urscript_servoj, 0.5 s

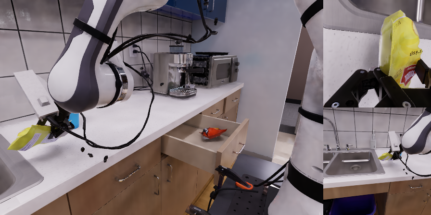R joints 3 25 15 -132 7 196 91, 646 197 279, 59 23 -77, 80 0 61, 50. Camera 87 394 508, 55 -78 -31, -82 -58 0
servoj([0.0559, 0.4436, 0.2542, -2.2955, 0.1178, 3.4125, 1.5925])
rq_move(107)

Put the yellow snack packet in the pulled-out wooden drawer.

servoj([0.0591, 0.4435, 0.2522, -2.2973, 0.1196, 3.4215, 1.5964])
rq_move(109)
